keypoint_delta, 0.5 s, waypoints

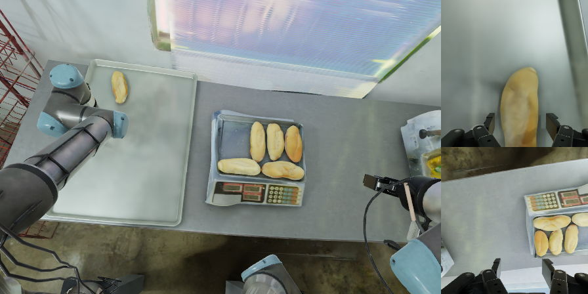R 457 554 166, 10 89 45, -98 1 19, 61. L -345 941 457, 0 100 0, -97 0 24, 73. Camera 972, 12 91 39, 99 -13 0

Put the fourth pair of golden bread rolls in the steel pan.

R500500500505500499496500501 L500506500504500498495500501
